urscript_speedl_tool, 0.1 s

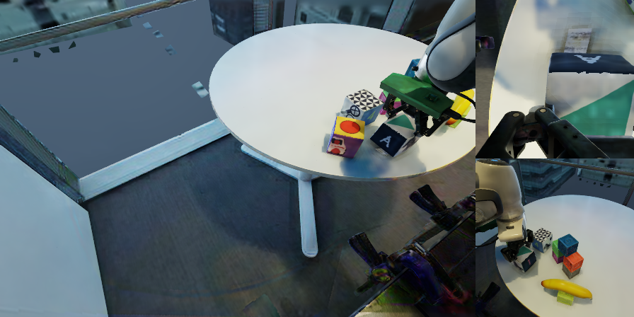R 418 471 455, 1 100 0, -49 0 87, 70. Camera 526, -5 78 63, 100 6 0

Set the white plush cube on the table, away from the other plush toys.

speedl(in_tool([-0.002, -0.003, -0.001, 0.00, 0.00, 0.00]), a=5)
rq_move(168)
